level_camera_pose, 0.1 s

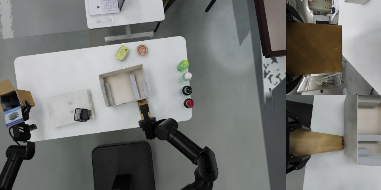R 41 1227 -86, -3 99 16, 97 0 25, 66. L -747 1195 25, -37 26 89, -92 0 -38, 104. Camera 1366, 1 100 6, 100 -1 0
R510807229497599516597500525066 L313799256463526589408500462104

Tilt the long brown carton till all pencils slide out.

R511808224494598517597501525040 L313799256463526589408499462063
